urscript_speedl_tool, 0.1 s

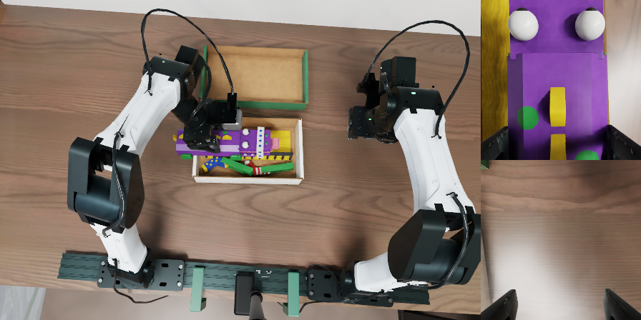R 297 772 332, 0 97 24, 100 0 -4, 56. L -49 791 312, 44 88 -19, -4 -19 -98, 62. Camera 925, 1 95 31, 100 -1 0

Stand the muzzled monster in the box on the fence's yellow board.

speedl(in_tool([0.000, 0.000, 0.000, 0.00, 0.00, 0.00]), a=5) # right
rq_move(97) # right
speedl(in_tool([0.076, -0.078, 0.001, -0.06, 0.04, -0.03]), a=5) # left
rq_move(196) # left
